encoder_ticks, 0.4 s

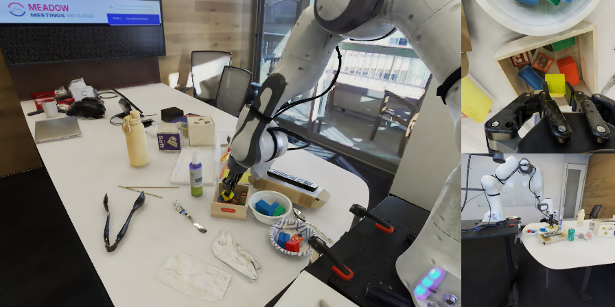R joints -10 50 9 -116 -4 178 -23, 612 17 75, 21 10 -97, -35 94 2, 29. Camera 12 542 648, 67 -58 -46, -65 -76 2
1937,2620,2146,725,2004,4075,1786,29

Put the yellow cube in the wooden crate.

1945,2653,2138,744,2000,4106,1782,0
